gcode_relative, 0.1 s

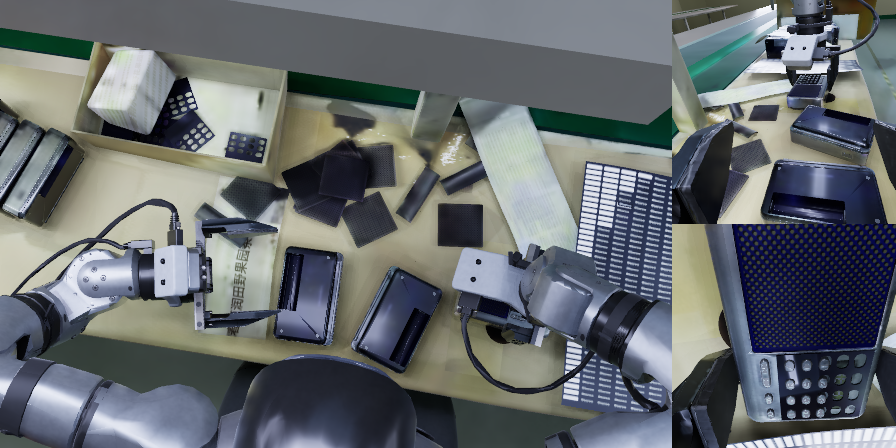R 202 -188 25, -3 -1 -100, 99 -16 -3, 71. L 179 96 130, 22 -98 -3, -97 -22 -7, 79. Camera 94 12 935, 18 3 -98, 16 -99 0

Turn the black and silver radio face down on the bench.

T1 G91 G1 X0.6 Y-0.3 Z4.6 A0.0 B-0.2 C0.2 S58.3
T2 G91 G1 X1.0 Y-1.9 Z-0.6 A-0.2 B0.9 C0.0 S79.8
